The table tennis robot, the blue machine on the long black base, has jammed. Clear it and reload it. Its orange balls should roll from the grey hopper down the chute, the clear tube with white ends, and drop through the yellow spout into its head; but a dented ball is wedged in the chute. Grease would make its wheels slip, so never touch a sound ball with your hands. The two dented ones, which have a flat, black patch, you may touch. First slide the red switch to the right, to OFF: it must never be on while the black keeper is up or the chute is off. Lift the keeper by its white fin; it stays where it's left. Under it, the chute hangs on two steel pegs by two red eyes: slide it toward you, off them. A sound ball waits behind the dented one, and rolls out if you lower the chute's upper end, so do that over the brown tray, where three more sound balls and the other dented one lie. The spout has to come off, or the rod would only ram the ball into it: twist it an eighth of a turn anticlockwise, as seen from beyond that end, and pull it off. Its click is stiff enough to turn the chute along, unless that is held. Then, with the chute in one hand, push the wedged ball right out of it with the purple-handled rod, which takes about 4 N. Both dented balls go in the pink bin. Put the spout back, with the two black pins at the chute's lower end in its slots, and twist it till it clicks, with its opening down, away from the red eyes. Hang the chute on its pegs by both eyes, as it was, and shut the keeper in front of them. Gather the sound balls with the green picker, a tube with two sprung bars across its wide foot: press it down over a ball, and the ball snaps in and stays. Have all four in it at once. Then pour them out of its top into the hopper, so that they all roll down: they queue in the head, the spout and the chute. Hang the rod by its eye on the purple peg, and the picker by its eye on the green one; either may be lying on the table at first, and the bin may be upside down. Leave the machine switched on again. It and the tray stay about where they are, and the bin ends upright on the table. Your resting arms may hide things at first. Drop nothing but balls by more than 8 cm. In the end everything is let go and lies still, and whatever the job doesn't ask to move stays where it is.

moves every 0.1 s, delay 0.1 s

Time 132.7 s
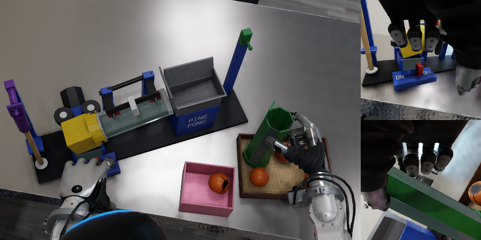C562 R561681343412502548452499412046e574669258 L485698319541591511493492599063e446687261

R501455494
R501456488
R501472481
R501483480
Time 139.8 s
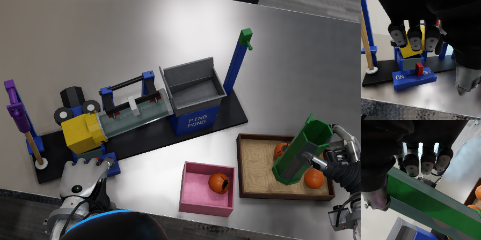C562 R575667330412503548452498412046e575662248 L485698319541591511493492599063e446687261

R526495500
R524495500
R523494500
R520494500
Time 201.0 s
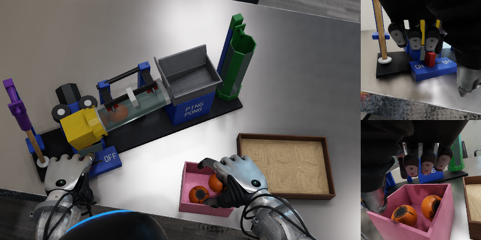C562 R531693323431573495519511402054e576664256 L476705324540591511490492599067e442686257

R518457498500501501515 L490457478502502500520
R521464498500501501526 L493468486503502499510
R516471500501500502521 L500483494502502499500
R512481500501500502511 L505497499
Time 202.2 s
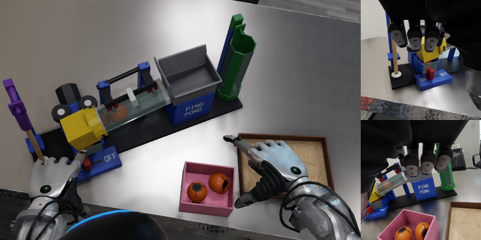C562 R542676322431572496519512403086e578656252 L473695318539591512491491599086e438683256

R504497500 L504500500
R503498500 L504499501
R503499500 L503500501
R502499500 L503500501
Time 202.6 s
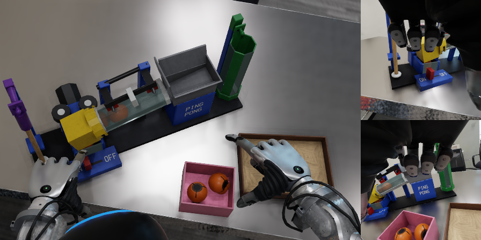C562 R542676322431572496519513403086e578656252 L473695318539591512491491599086e438683256

R502499500 L504500500
R503499500 L503500500
R503499500 L503500500
R502499500 L503500500
R502500500 L504500500
R502500500 L503500501
R502500500 L503500501
R502500500 L503500501
R502500500 L503500500
R502499500 L503500500
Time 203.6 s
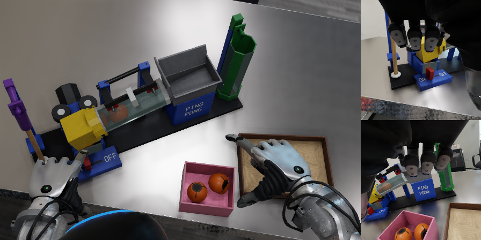C562 R543676322431572496519512403086e578656252 L473695318539591512491491599086e438683257

R502499500 L503499500
L503499500
L503500500
L503500500
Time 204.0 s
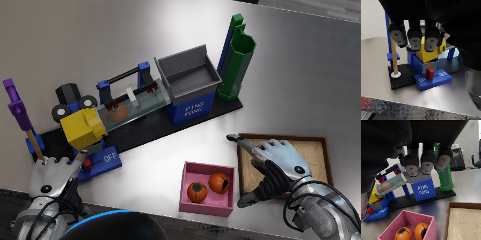C562 R543675322430572496518512402086e578656251 L473694318539591512491491599086e438683257

L503500501
L503500501
L503500500
L503500500
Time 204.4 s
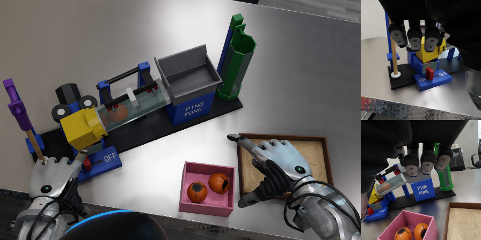C562 R543675322430571496518512402086e578656251 L473695318540591512491491599086e438683257

L503500500
L503500501
L503500501
L502500500
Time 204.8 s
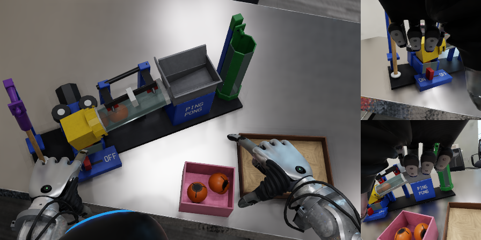C562 R543675322430571496518512402086e578656251 L473695318540591512491491599086e438683257

L502500500
L503499500
L503499501
L503499501
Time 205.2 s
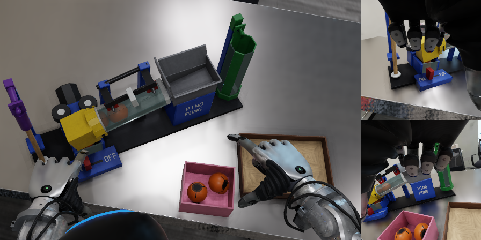C562 R543675322430571496518512402086e578656251 L473695318539591512491491599086e438683256

L503500500
L502500500
L503500500
L503500500
done
